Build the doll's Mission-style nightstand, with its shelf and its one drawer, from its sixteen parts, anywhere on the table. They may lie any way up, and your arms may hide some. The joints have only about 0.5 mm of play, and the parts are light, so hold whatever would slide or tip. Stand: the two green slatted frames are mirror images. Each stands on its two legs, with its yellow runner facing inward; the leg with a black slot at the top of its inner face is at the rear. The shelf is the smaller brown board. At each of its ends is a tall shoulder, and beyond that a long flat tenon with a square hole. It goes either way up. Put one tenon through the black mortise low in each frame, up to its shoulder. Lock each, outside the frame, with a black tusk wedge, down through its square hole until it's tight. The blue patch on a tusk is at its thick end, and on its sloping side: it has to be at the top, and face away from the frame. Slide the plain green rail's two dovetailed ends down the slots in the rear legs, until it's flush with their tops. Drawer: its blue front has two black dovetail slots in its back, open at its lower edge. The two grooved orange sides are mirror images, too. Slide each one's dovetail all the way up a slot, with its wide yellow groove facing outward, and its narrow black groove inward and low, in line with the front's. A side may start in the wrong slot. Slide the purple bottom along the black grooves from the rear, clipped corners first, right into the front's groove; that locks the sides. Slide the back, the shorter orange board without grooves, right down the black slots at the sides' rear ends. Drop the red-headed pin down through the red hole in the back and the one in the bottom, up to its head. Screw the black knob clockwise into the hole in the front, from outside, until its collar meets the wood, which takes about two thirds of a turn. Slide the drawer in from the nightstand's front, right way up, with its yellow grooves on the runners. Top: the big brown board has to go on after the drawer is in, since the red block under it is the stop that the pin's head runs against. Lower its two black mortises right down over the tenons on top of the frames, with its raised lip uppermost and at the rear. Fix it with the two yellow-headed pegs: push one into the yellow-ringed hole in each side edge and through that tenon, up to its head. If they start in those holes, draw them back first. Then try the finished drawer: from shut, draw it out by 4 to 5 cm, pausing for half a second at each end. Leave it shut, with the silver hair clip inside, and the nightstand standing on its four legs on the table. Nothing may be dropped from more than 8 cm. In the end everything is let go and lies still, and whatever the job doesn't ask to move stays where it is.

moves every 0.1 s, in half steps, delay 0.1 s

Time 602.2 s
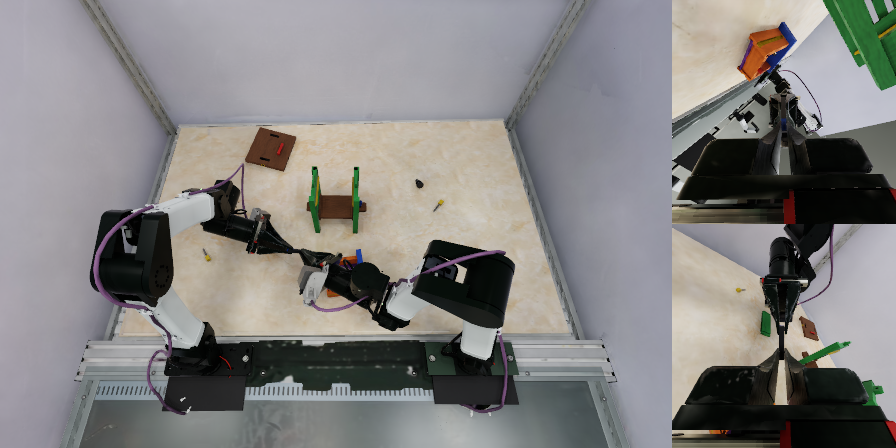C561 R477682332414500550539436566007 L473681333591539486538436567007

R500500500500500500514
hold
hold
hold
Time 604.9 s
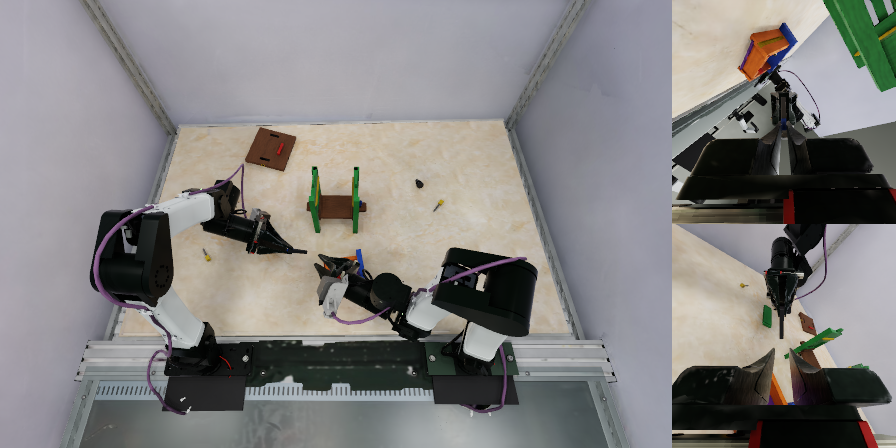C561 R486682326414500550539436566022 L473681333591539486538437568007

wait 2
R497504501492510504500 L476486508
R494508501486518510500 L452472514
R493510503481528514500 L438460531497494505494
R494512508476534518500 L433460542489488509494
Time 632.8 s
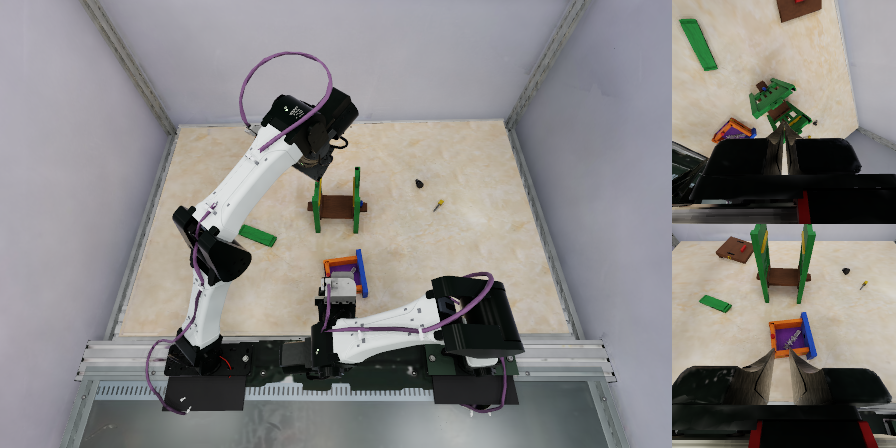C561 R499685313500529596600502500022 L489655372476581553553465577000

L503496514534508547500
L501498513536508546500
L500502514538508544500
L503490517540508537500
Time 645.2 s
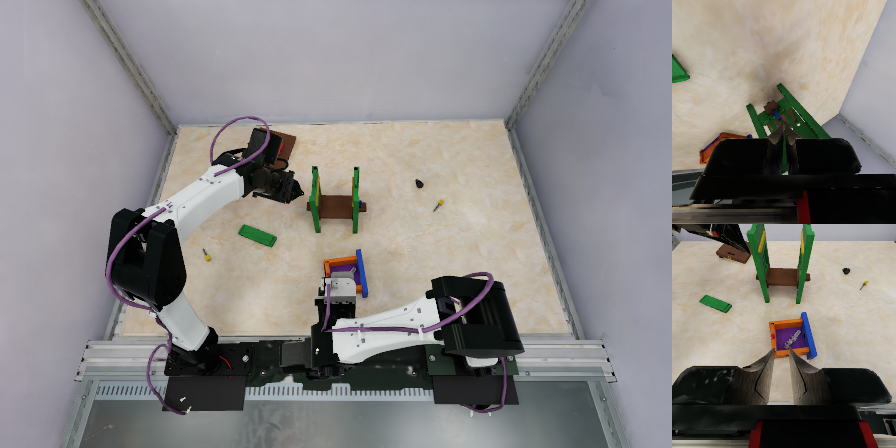C561 R499685313500529596600502500022 L475685376521587545529451582000

L539524495498504489500
L539524495497504491500
L537522496498504492500
L529520496498504492500
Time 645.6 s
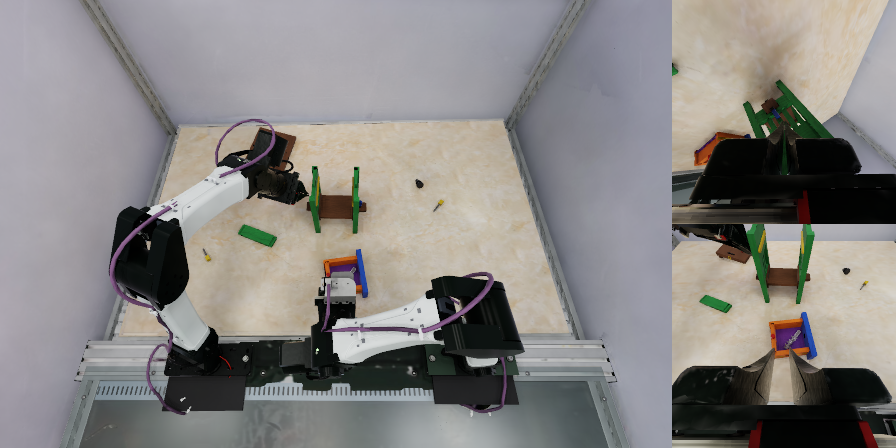C561 R499685313500529596600502500022 L478686376522587544529451582000

L523516498498502492500
L519514501500502493500
L517514499500502493500
L517514499500502493500
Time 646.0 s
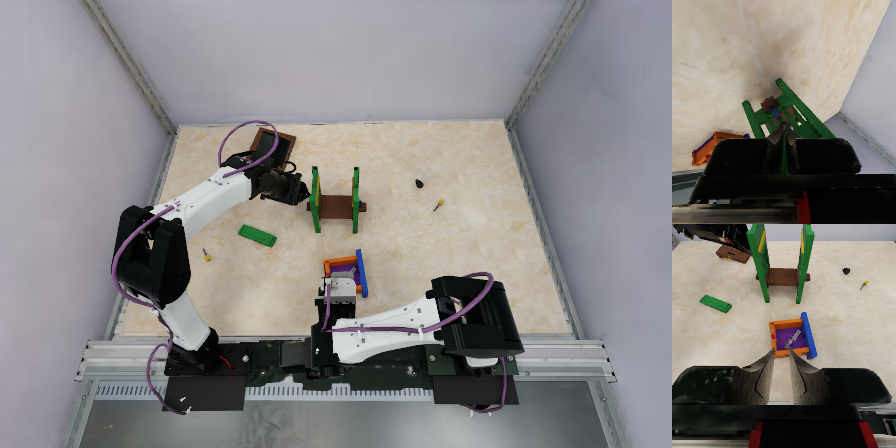C561 R499685313500529596600502500022 L479687376522587544529451582000

L517516497499504494500
L515514496499504494500
L512512496498504496500
L509504497
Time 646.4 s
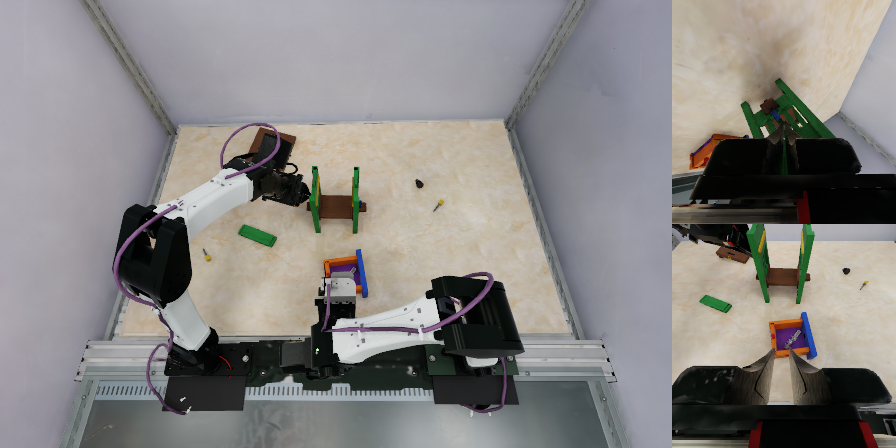C561 R499685313500529596600502500022 L480688376523587544529451582000

L507498497
L504496498
L502498497
hold
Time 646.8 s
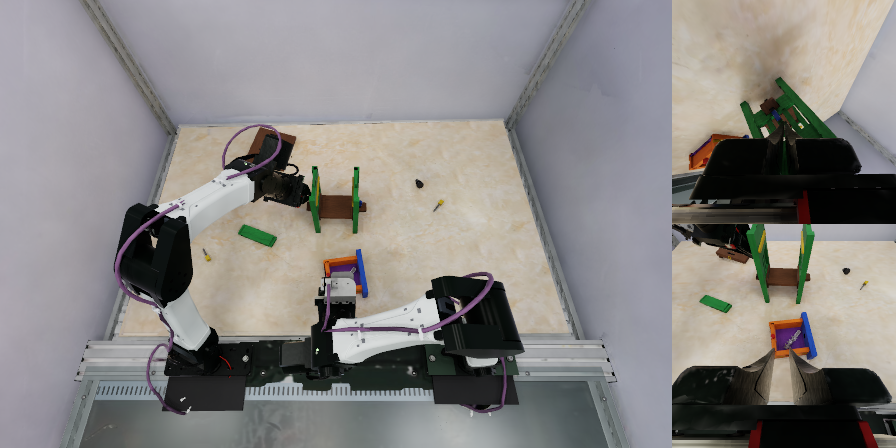C561 R499685313500529596600502500022 L481689376524587544529450582000

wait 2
L498502499
L498506499
L497512501
L499514502
L501514503
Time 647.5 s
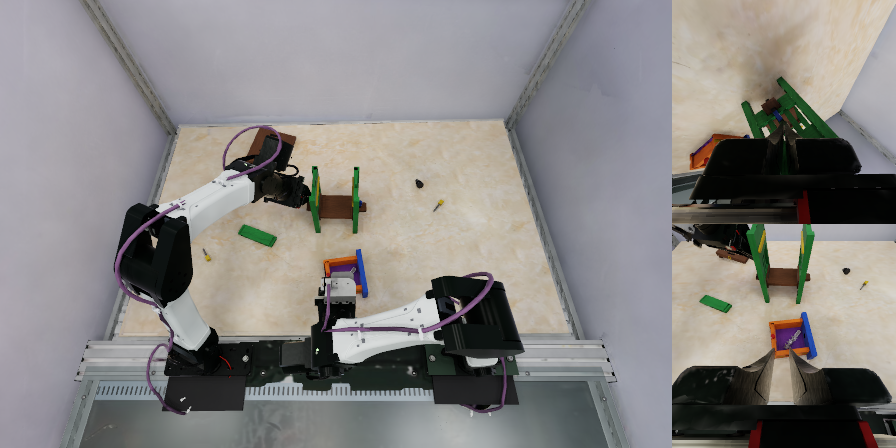C561 R499685313500529596600502500022 L481690375524587543529451582000

L499512504
L499514504
L501516503
L499514502
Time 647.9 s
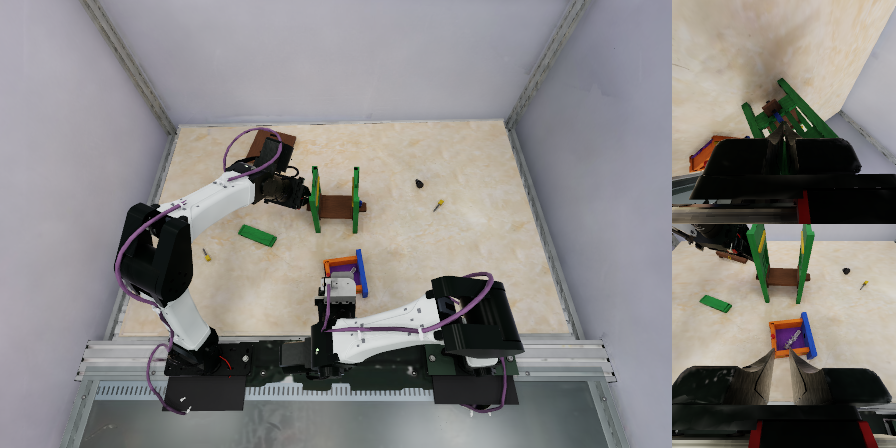C561 R499685313500529596600502500022 L481691376525586544529450582000

L499512502
L497512501
L497510501
L497510501
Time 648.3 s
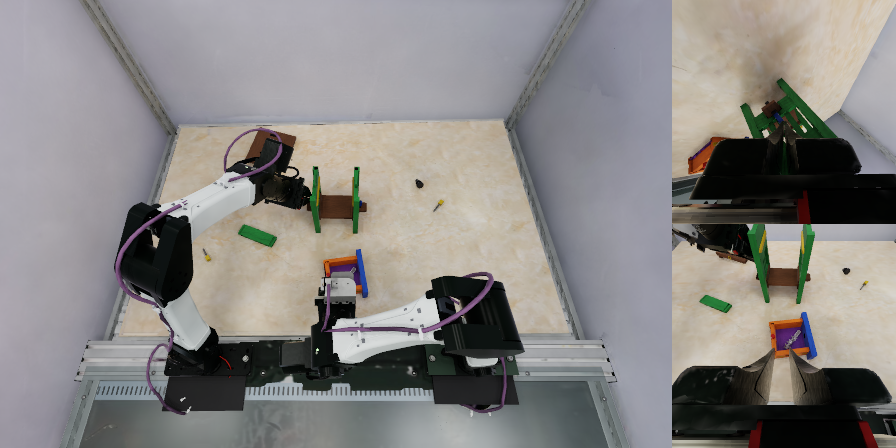C561 R499685313500529596600502500022 L481691376525586544529450582000

L497510501
L497510501
L496510499
L497510498
L497508498
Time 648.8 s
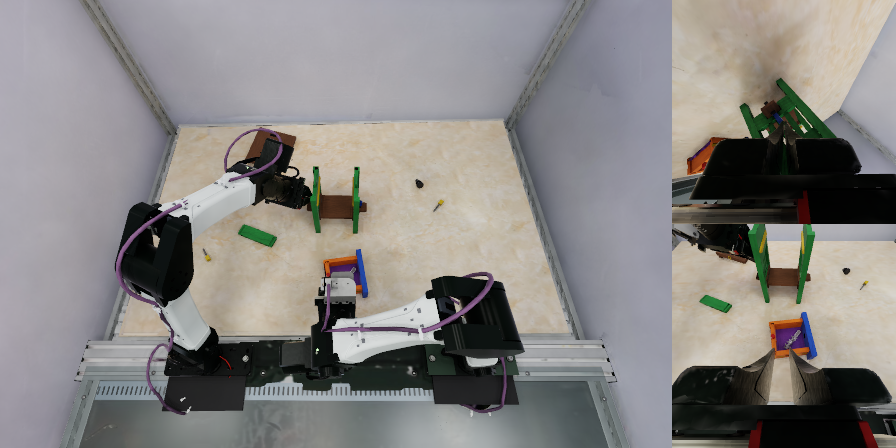C561 R499685313500529596600502500022 L481691376526586545528449581000

L497508498
L497508498
L497508498
L497508498
L497508498
L497508498
L497508498
L497492498
L498476496
L498476496
L497476498
L497476498
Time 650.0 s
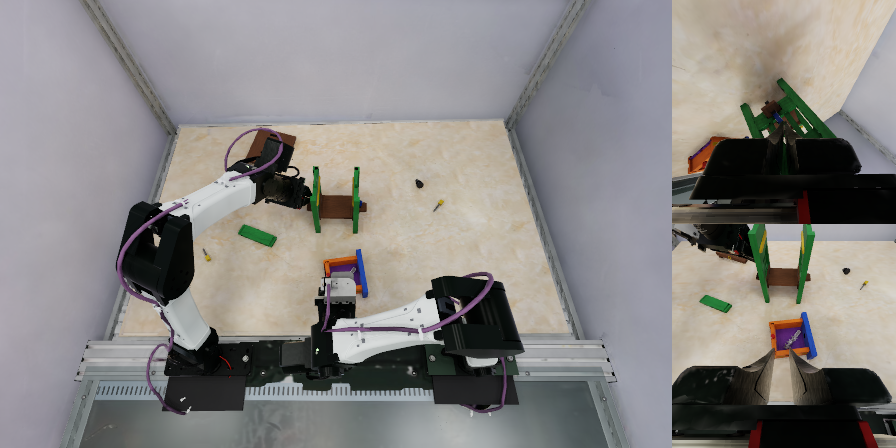C561 R499685313500529596600502500022 L481691376525587543529451582000

L498476499
L498476499
L497476501
L499476502
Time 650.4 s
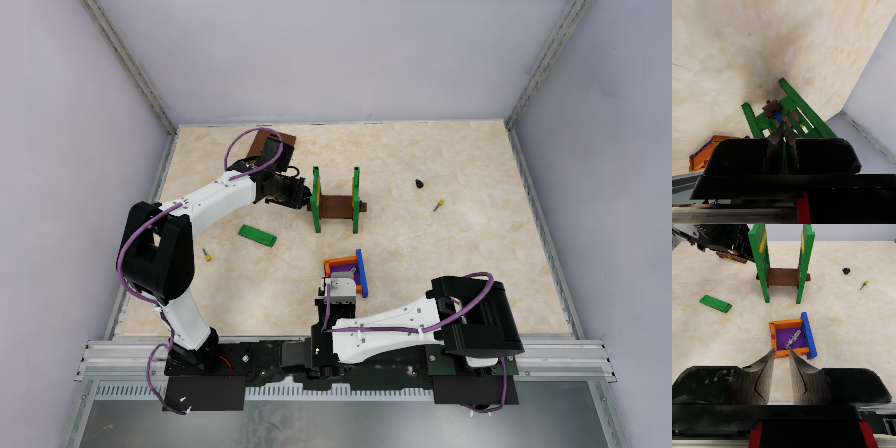C561 R499685313500529596600502500022 L481691375525587542529452583000

L499476504
L502476508507500497500
L504474512509500494500
L504474515511500495500
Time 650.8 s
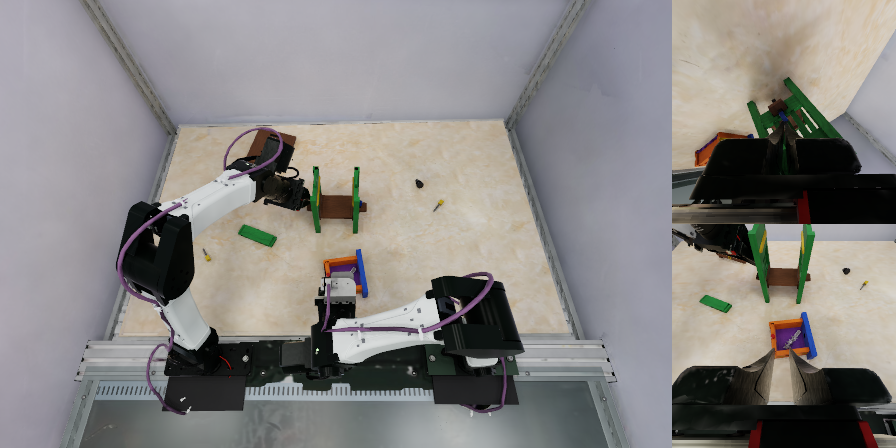C561 R499685313500529596600502500022 L480692374524589539530455584000

L506476513511500495500
L507476512511500495500
L506476513509500494500
L503482509508500496500
L503490507
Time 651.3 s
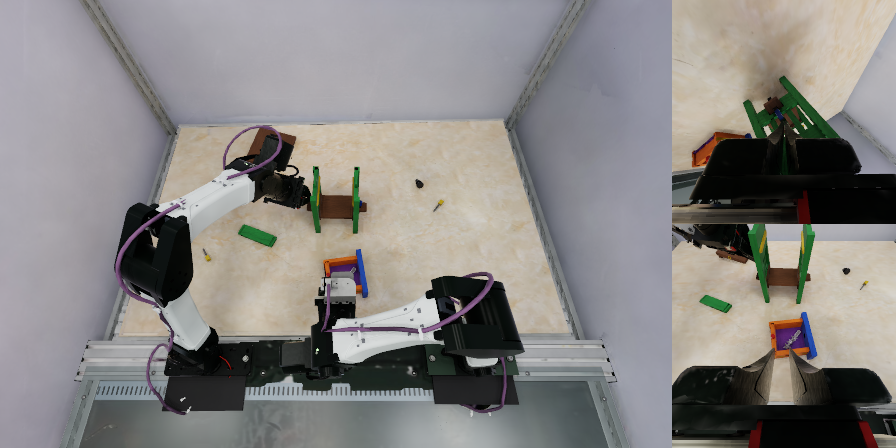C561 R499685313500529596600502500022 L481689375525587543529451582000

L503498502
hold
L499506497
L501506496
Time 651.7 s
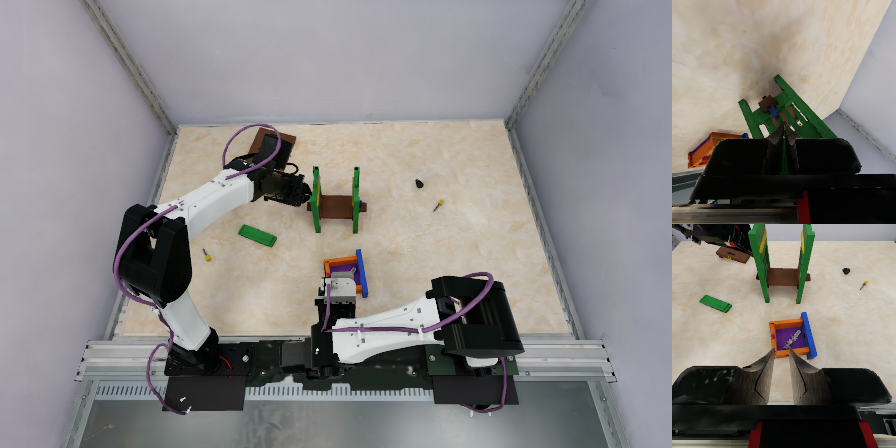C561 R499685313500529596600502500022 L481688376526586544529450582000

L501506496
L499506497
L499506497
L499506497
L499506497
L499506497
L488506499
L478506500
L468506500
L462506499
L463508494
L465506491
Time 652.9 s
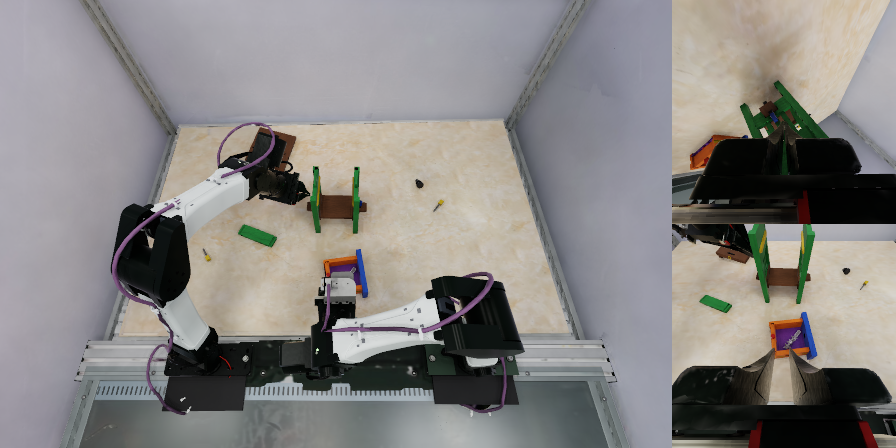C561 R499685313500529596600502500022 L477688377525586544527450582000

L462490482494504506540
L456472475487504508540
L438480463478506514540
L422486458472506517516
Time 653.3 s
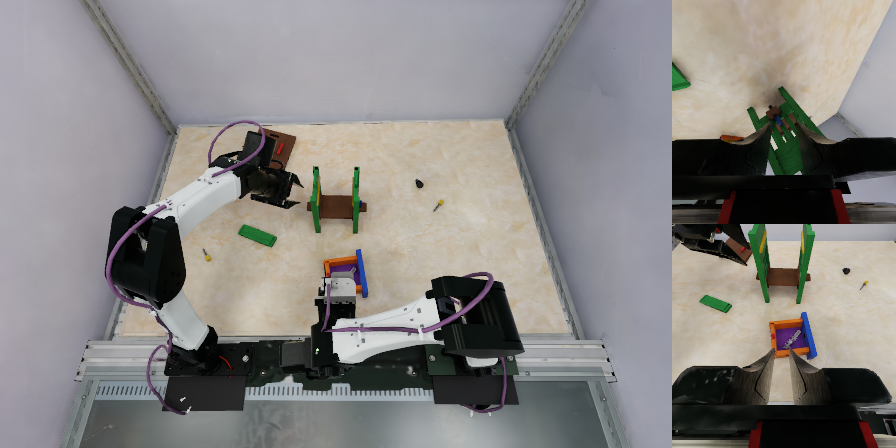C561 R499685313500529596600502500022 L472687377523587542528452583040

L422498455471508519512
L417518444465508520506
L419530441462510520500
L424536442463510519500
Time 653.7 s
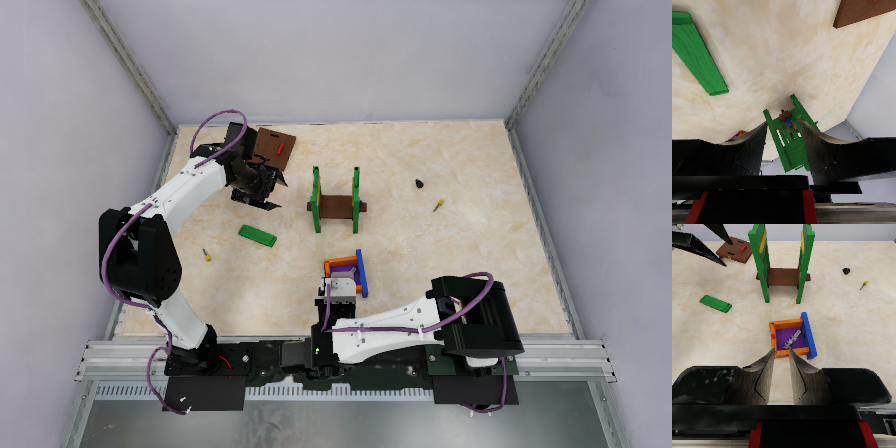C561 R499685313500529596600502500022 L459686373516593532532465588054

L421548445462510520500
L423560446459510521500
L426566448459510521500
L431568452463508519500
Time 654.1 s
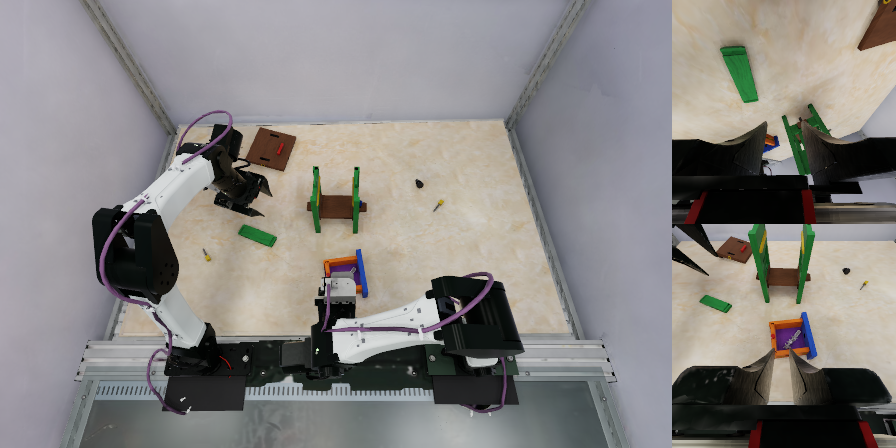C561 R499685313500529596600502500022 L448691368511598518536479591054

L438562456469508518500
L447558460472506517500
L455558460473506515500
L465554459474504514500
